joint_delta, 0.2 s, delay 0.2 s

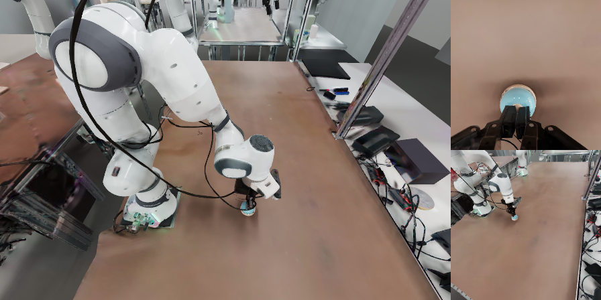R joints 1 -2 0 -159 0 157 5, 383 5 53, 0 0 -100, -7 -100 0, 0. Camera 294 -375 776, -2 69 -72, 100 3 0

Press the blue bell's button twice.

R501508501504500505501499
